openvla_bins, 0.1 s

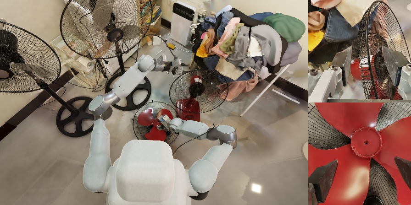R 50 188 1432, -37 10 93, 65 -69 33, 77. L 216 -221 1070, 89 1 45, 11 97 -23, 41. Camera 1505, 1 -44 -90

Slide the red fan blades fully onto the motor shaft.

126 126 129 127 128 127 201 128 128 128 128 128 128 103
